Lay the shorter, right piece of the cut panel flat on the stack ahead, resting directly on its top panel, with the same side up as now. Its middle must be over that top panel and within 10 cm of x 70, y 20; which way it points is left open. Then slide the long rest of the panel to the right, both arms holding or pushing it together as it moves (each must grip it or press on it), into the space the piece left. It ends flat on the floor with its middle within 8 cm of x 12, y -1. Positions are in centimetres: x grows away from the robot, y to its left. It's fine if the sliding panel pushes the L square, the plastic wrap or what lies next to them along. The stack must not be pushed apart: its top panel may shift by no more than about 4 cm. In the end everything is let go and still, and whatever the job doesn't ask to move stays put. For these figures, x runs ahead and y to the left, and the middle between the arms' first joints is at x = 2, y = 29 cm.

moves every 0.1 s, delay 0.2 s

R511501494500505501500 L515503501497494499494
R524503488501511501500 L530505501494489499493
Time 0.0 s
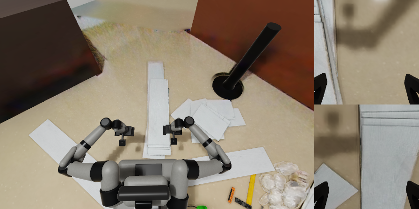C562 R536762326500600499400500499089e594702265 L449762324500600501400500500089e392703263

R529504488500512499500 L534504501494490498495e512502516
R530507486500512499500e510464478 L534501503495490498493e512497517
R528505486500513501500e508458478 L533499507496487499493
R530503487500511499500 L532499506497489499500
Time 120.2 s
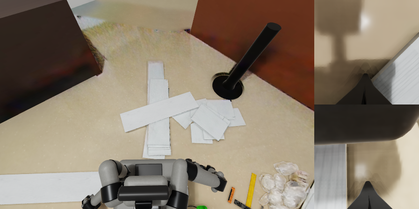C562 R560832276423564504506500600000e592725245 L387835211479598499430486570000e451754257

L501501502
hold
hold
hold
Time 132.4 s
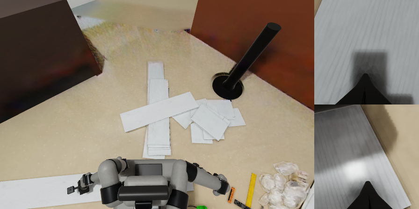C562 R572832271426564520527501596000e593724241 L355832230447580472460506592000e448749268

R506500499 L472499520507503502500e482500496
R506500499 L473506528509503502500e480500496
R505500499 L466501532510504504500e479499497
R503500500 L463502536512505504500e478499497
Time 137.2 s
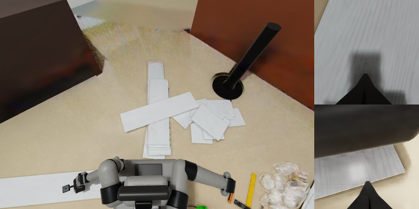C562 R564821265424563515519500598000e598711242 L348829235445581477462500593000e444748268

R484511489500499502500 L500503499499503500500
R491516496 L500504497499504501500
R494517499 L501504498499505501500e501500499
R495515498 L502505499499505500500e502500500
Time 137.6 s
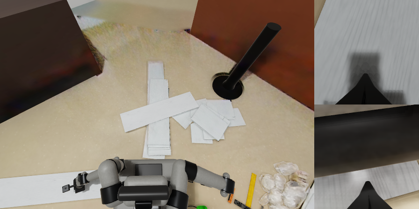C562 R557824259423562513516500599000e597714241 L347829235444580479465500593000e444749267

R498511499 L502506500
R498508499 L502508502
R498506499 L501507501
R498505500 L500506500
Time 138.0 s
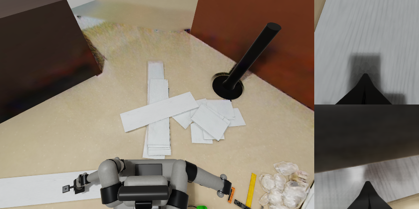C562 R556829259423562513517500599000e595719240 L347830234443580481469500595000e444749267

R498504500 L499505499
R498505499 L499504499
R498505498 L500504499
R496504496 L501505499
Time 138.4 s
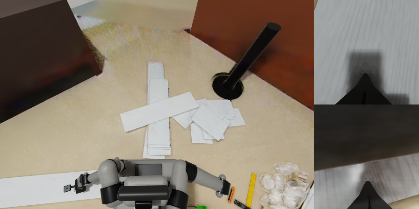C562 R556831260422562514517500599000e595721240 L348833235443580481469500595000e444749267

R498503497 L506506499500499500500
R501502499 L510507499
R504501501 L514507499500498498500
R506501501 L518509500500497497500
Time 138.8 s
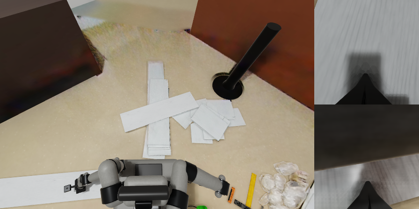C562 R556832259422561513516500599000e594722239 L348833235442579482469499595000e444749267

R507501501 L520510499501497497500
R506502501 L522510500501497496500
R506502502 L523510500501497496500
R505501502 L522510501501497495500
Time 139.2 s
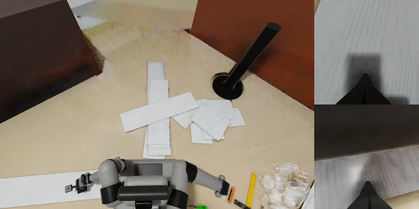C562 R558832259422562513516500599000e594723239 L350833235442579480467499594000e446749267

R506501502 L522510501501497495500
R507501502500502499500 L523510501501496495500
R508502502 L523510502501496495500
R508501502 L522510502501497495500
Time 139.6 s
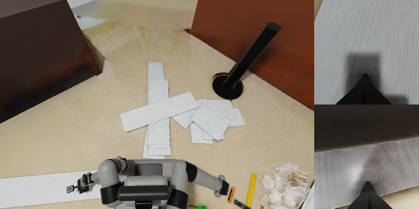C562 R560832259422561513516500599000e594723239 L354833234444580479464499593000e448748269

R509501502499502499500 L522510502501497495500
R507501502 L523510502501497494500
R507501502499502499500 L523510502501497494500
R509501502 L523510503501497495500
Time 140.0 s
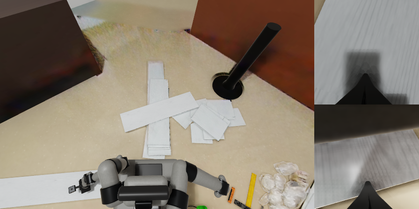C562 R562832260423562514518500598000e594723239 L357833234446581478461499592000e450747270

R509501502 L523510503501497495500
R509501502500501499500 L523510502501497495500
R507500502500502499500 L523510502502497495500
R506500501 L523510502502497494500
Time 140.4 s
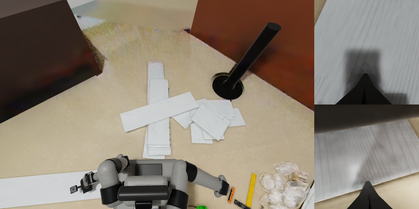C562 R565832261424563515519500598000e594723239 L361833234448582476458499591000e451746272

R507500501 L523510503501497494500
R508500501500502499500 L524510502501497495500
R506500502 L524510503501497495500
R506500501 L524510503502497495500
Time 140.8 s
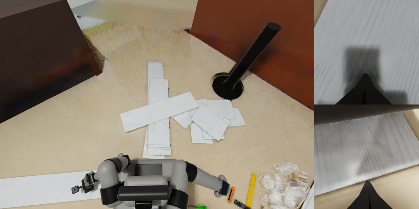C562 R567832261425564516521500598000e594723240 L364833235451584476455499589000e453745273

R507500501500502499500 L524510503502497494500
R507500501 L524510503501497494500
R507500500 L524510502501497494500e510501499
R508501501499502500500 L525510503502497495500e511501499
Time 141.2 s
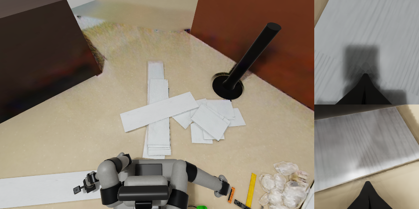C562 R569832262425564517522500598000e594723240 L367833235452584476452498588000e454744274

R507501501 L523509502501498495500
R505500501500502500500 L522509502501498495500
R504500501 L523509502501497494500
R504500501500501500500 L525509501501497494500
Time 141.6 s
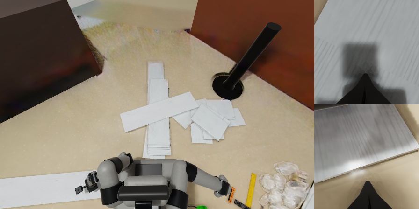C562 R573832262427565518524500597000e594723239 L371833235455586475449498586000e457743275

R506501501500502499500 L524509502501497494500
R505501501 L524509502501497495500
R507501501 L524509502501497495500
R508501501499502499500 L525509502501497495500
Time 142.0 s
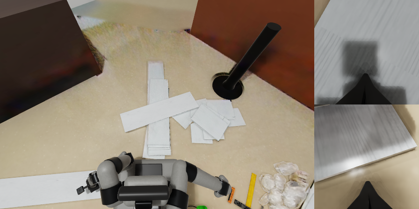C562 R574832263427566519525500597000e594723239 L375833235458587474446498584000e458742276

R505500502 L525509502501498494500
R505500501 L525509502502498494500
R505500501500501500500 L524509502502497495500
R506500502 L524509502501497495500
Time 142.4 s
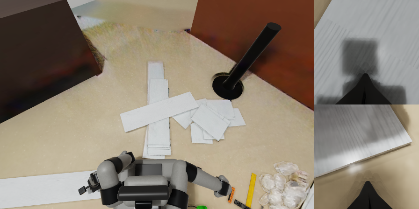C562 R577832263428567520527500596000e594723239 L379833235460588474443498582000e459741277

R505500502500502500500 L525509503501498495500e511500499
R505501501 L526509502501498494500e511500498
R504501500 L523509502501499495500
R504501500500501499500 L521508501501499495500
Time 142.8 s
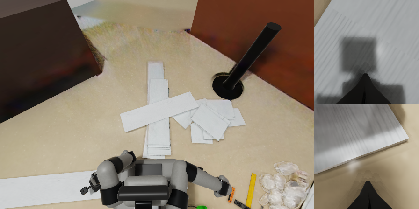C562 R579832264429567521529500596000e594724239 L383833236462589474440498580000e461740277

R501501501 L520508502501500496500
R503501501500502500500 L521508501500500496500
R503501500 L520508501500500496500
R503501499 L520508501501500496500
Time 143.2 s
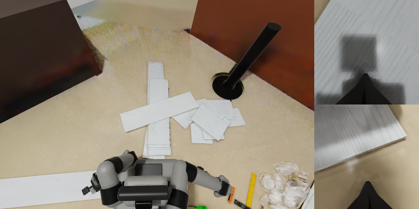C562 R581832264430568522530499595000e594724239 L385833236463589475440498580000e463740278

L518508501501500496500
L515508501501500496500
L513508501500500497500
L514508501500500497500
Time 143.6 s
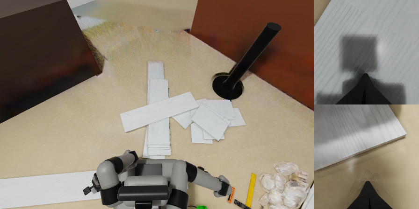C562 R582832264430568522530500595000e594724239 L387833236463589474440498580000e465739278

L514508501501500497500
L513508502501500496500
L513508501501500496500
L512508501501500496500
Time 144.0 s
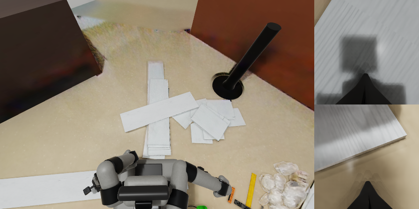C562 R582832264430568523531500595000e594724239 L388833236463589474440498580000e465739278

L512508502501500497500
L512508501501500497500
L512508501500500497500
L512508501500500497500
L512508501501500497500
L512508502501500497500
L512508501501500496500
R500492500 L512495501500501497500
R500483500 L512483501500502498500
R501476499 L500473501499504501500
R505475503501499498500 L482468505499506504500
R496481502501497500500 L469480504499507505500
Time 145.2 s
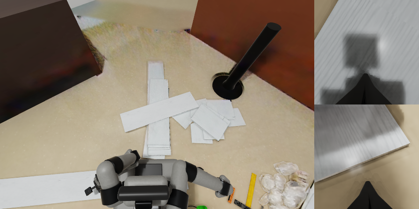C562 R580829263429567522530501595000e595721239 L392830235466591474441501581000e468738279

R486489498501496501500 L460492506499508506500
R482494496500496501500 L460500504499508505500
R478497495500496501500 L459498494496507505500
R479499497501496501500 L458498495496508505500
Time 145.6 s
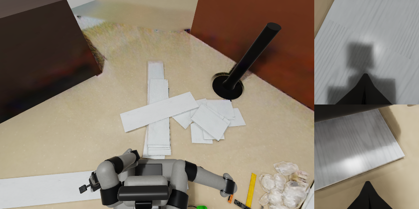C562 R577822263427566520527500596000e598713241 L382824238459588478449498586000e466738279

R479499496501496501500 L458498498498508506500
R477501495501496501500 L458497497498508506500
R475501495501496502500 L457498496497508506500
R477500496501497502500 L457497497497508506500
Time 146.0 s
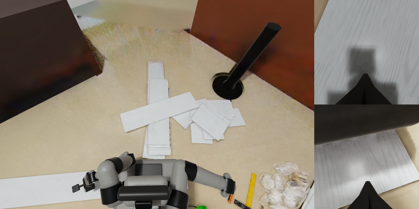C562 R568822260425564517522500598000e598712241 L368824238452585480459498591000e459744274

R480503497501497501500 L457496497497508506500
R483505498 L460496497497507506500
R488506500501499501500 L464496497497506505500
R490504499 L471496497498505504500
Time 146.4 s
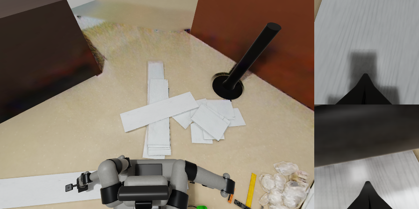C562 R560823258423562514518500598000e597713241 L354825237445582483468498595000e452748269

R494506499 L478500498498504504500
R498507499 L483504498498503503500
R500507499 L487507500499503502500
R499505498 L487503499499502502500
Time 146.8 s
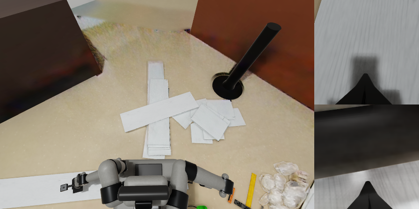C562 R556825258422561514517500598000e597715240 L345826237442580484474500596000e446750266

R499503498 L489499499e492499500
R499503499 L492500500e494498501
R500504499 L494502501
R500505498 L494502502
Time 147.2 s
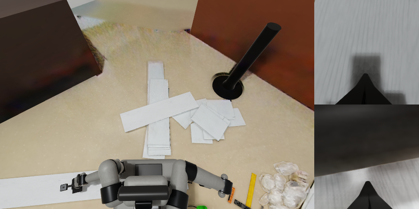C562 R556827258422561514518500598000e596717240 L343829236441579485476501597000e444751264

R499505498 L494502501
R499504499 L493501500
R499502499 L494499500
L493496499
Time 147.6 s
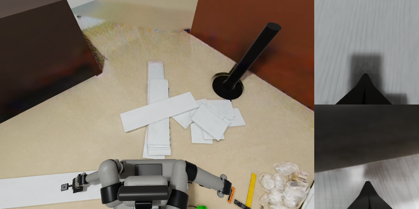C562 R557829258422561514518500598000e595719240 L343831237441579485476500597000e443751264

L494496499
L494496499
L494496499
L494496499
L496497500
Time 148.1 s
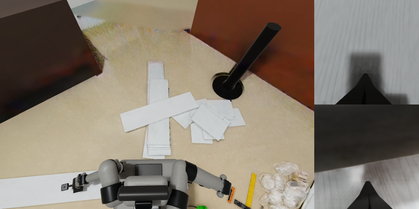C562 R556829258422561514517500598000e595719240 L343832237441579485476500597000e442751264

L498498500
hold
hold
R500502500 L500502500
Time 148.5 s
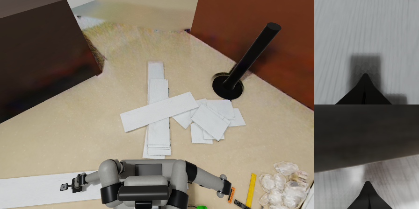C562 R556829258422561514517500599000e595719240 L342831237440579485476500597000e442751263

R500504500 L500504500
R499505500 L500505499
R499504499 L501505499
R499504499 L500503499
R499504500 L500503500
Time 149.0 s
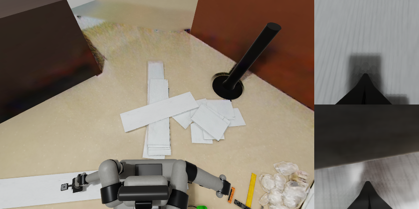C562 R556830258422561514517500599000e595721240 L342832237440579486476500597000e442751263

R498504499 L501504499
R498504498 L502505499
R500502498 L507506499
R503502499 L511507499500499499500
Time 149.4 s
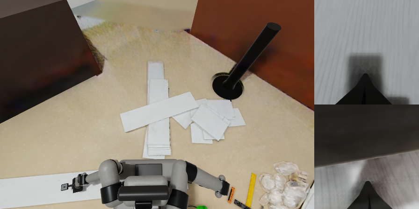C562 R556832258422561514517499599000e594722239 L341833237439578485476500597000e441751263

R506502500 L515508499500498498500e506497507
R509502500 L520509500500497497500e507496508
R511502500 L522510501501497497500
R512502501 L523511503501497496500
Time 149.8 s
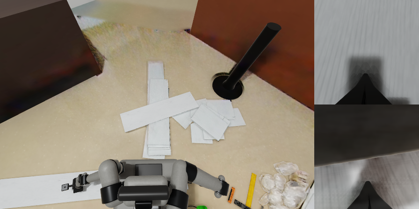C562 R556832258421560513516499599000e594723239 L342833236438577485475500597000e442751263

R512502502499502498500 L523511503501497496500
R512502502499502498500 L524511503501497495500
R513502502499502497500 L524511503501497495500
R514502502499503497500 L524510503501497495500
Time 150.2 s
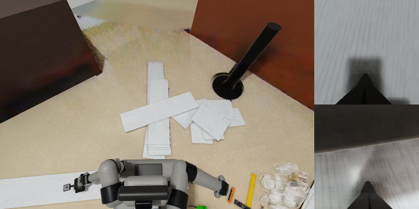C562 R559832258421560513516500599000e594724239 L345833236439577482472500596000e444750265

R514502503500503497500 L524510503502497494500
R516502502500503497500 L524510503502497494500
R516502502499503497500 L524510503501497494500
R516502502499503497500 L524510503501497495500
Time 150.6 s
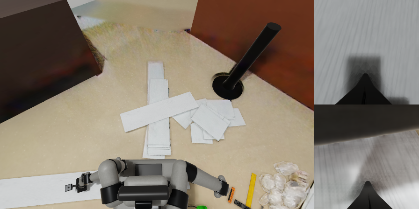C562 R561832258422561514518500598000e594724239 L349833236440578481469499595000e446750267

R516502502499502497500 L523510503501497495500
R516502502499502497500 L523510503501497494500
R515502502499503497500 L524510503501497494500
R515501503500503497500 L524510502502497494500
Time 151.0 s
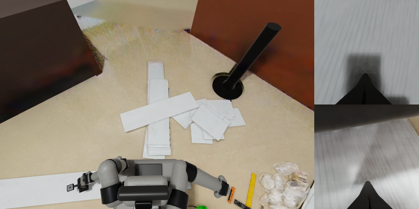C562 R566832259423562516520500598000e594724239 L352833236442579480466499594000e448748269

R515501502500503497500 L524510502502497495500
R515502502499503497500 L524510503501497495500
R515502502499503497500 L524509503501497495500
R515502501499502497500 L524509502501497494500
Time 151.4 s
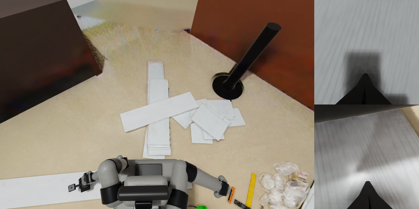C562 R569832260424563518523500597000e594724239 L356833237445581479463499593000e450747270

R515502501499502497500 L524509502502497494500
R515502501499503497500 L524509503502497494500
R514502502500503497500 L524509503501497495500
R514502502499503497500 L524509503501497495500
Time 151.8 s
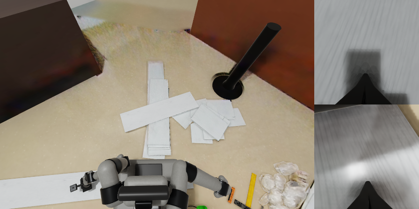C562 R572832260426564519525500597000e594724239 L360833237447582478460499592000e452746271

R514502501499503497500 L523509503502497495500
R514502501499503498500 L523509503502497495500
R514502502499503497500 L524509503502497494500
R513501501499502497500 L524509503502497494500
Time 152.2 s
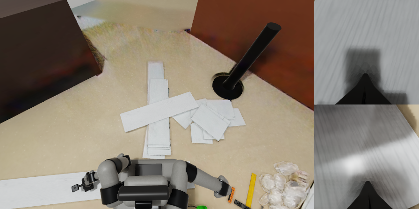C562 R576832261427565520527500596000e594724239 L363833237449583477457499590000e453745273

R512501501499502498500 L524509503502497494500
R514502502500503498500 L525509504501497495500
R514502502500503497500 L525509504502497495500
R508501501499503498500 L525509504502497495500
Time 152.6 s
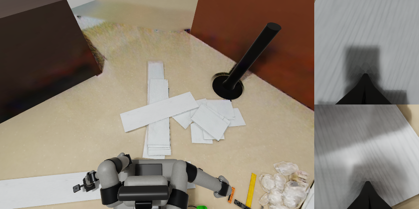C562 R580832261429567521529500596000e594724239 L366833237452584476454499589000e454744274

R508501501499503499500 L524508504502497494500
R511502502499503498500 L525508504502497494500
R512501501499502498500 L524508504502497495500
R511501502 L524508504502498495500e511499501
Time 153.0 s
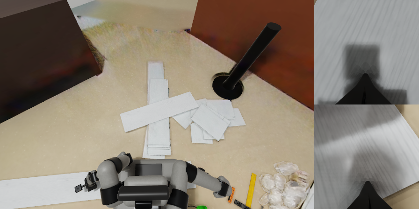C562 R583832262430568523531500595000e594725239 L370833237454585475451499587000e456743275

R511501502500503499500 L524508504502498495500e511499500
R510501501500503498500 L523508503501498495500
R508501500 L522508502501498495500
R510501501499502499500 L523508504501498495500
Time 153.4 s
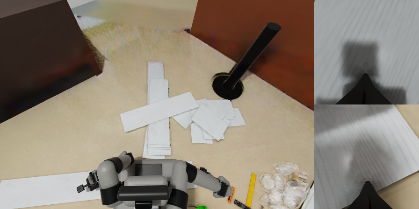C562 R587832263432569524533500594000e593725238 L374833238456586476448498585000e458742276

R512501502499503498500 L525508503501498494500
R510501502499504498500 L525508503502498494500
R510501501499504498500 L525508503502497494500
R511501501499504498500 L525508503502497495500
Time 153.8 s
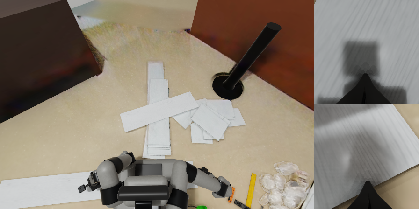C562 R590832263433570525535500594000e593726238 L377833238458587475446499584000e460742276

R510501499499504498500 L525508503502498495500
R511501501499504498500 L525508503502498495500
R511500502499504498500 L525508504502498495500
R512500502499504497500 L526507504502498494500
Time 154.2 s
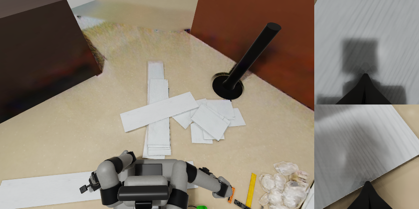C562 R592832264435571528539500592000e593726238 L380833238460588475444498583000e461740277

R510500501499503498500 L526507504501498494500
R510500501499503498500 L524507504501499495500
R507501500 L521507504501499496500
R507501500499503499500 L521507503501500496500
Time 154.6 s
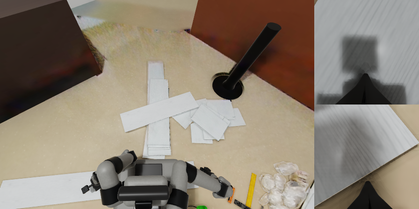C562 R596833264438573530543500590000e593726238 L384833238462589475442499582000e463739278

R508501500499504498500 L521507503501500496500
R506501500499503498500 L521507503501500496500
R504500500 L518507503501500497500
R503499503 L516507503501500497500e508500498
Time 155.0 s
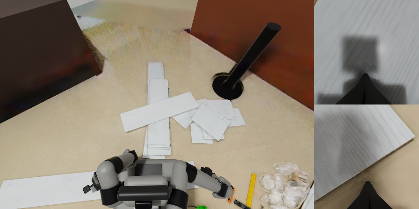C562 R598833264440574531546500589000e593726238 L387833238463589474442499581000e464739279

R503499503 L515507503501500496500
R502499503 L514507503501501496500
R502499502 L514507503501501496500
L513507503501500496500
